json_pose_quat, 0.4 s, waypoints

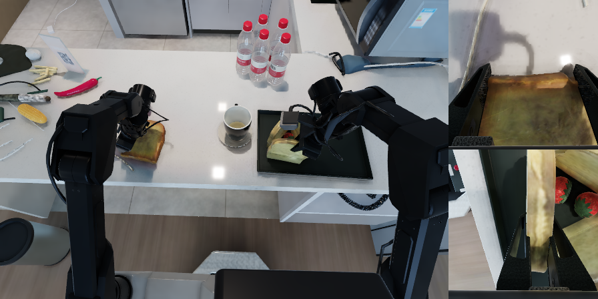R 390 -146 92, 6 36 -93, 98 -18 0, 12. L 435 381 19, 11 50 -86, 98 -21 0, 79. Camera 73 45 693, 45 2 -89, 4 -100 0
{"right": {"position": [0.390, -0.146, 0.092], "rotation": [0.121, -0.753, -0.631, -0.143], "gripper": 0.012}, "left": {"position": [0.435, 0.381, 0.019], "rotation": [0.166, -0.750, -0.607, -0.205], "gripper": 0.079}}

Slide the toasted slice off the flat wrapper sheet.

{"right": {"position": [0.390, -0.147, 0.091], "rotation": [0.122, -0.753, -0.630, -0.144], "gripper": 0.030}, "left": {"position": [0.431, 0.323, 0.020], "rotation": [0.153, -0.781, -0.567, -0.214], "gripper": 0.080}}
